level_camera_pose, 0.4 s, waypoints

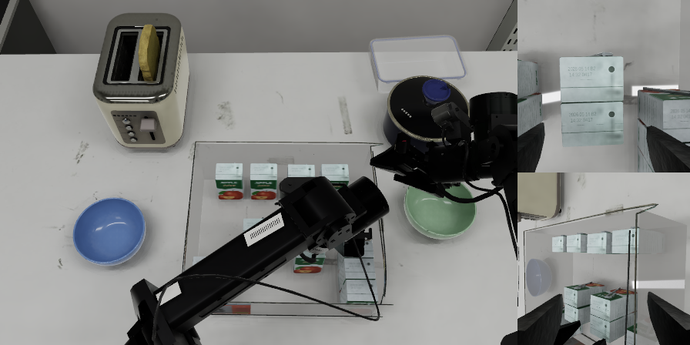R 206 702 407, -67 67 31, 71 70 1, 69. L 82 781 312, 2 96 27, 100 -2 -2, 74. Camera 898, -1 87 50, 100 1 0
R551675352433567531571570501069 L521695328502596527600498498074

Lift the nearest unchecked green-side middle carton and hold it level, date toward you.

R551675352432567530571571502070 L520702328499597525600501498074
